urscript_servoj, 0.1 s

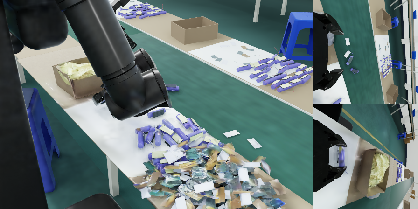R joints -14 -20 67 -99 8 29 46, 220 134 33, -18 69 -70, 97 25 -1, 66. L joints 12 12 3 -133 -11 77 -29, 425 262 151, 66 -17 -73, -24 -97 0, 105. Camera -246 -875 655, 49 71 -51, 82 -57 0
servoj([-0.2493, -0.3538, 1.1727, -1.7222, 0.1460, 0.5000, 0.8052]) # right
rq_move(99) # right
servoj([0.2054, 0.2040, 0.0516, -2.3244, -0.1892, 1.3486, -0.5104]) # left
rq_move(7) # left

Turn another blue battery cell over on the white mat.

servoj([-0.3392, -0.3486, 1.2477, -1.7874, 0.2275, 0.6523, 0.9012]) # right
rq_move(127) # right
rq_move(5) # left
